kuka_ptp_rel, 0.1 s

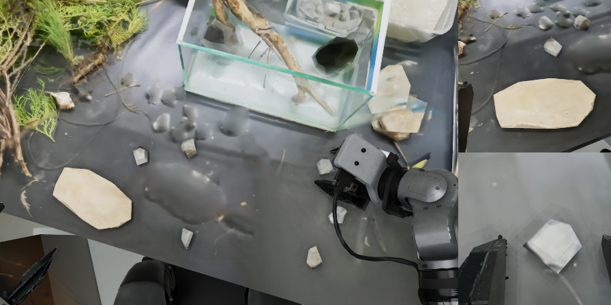R joints -9 -41 2 -1 1 24 63, 253 -184 17, 31 57 -76, 87 -49 -1, 48. L joints 31 23 56 -45 -25 34 -73, 156 216 146, 72 -56 -41, -60 -80 3, 78. Camera 149 7 713, 18 -6 -98, 0 -100 6

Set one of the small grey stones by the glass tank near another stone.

R: PTP_REL {A1 0.03, A2 0.07, A3 0.04, A4 0.35, A5 -0.05, A6 -0.36, A7 -0.05}
R: GRIP(48.0)
L: PTP_REL {A1 0.28, A2 0.40, A3 -1.69, A4 -0.26, A5 0.35, A6 -0.85, A7 0.53}
L: GRIP(70.7)
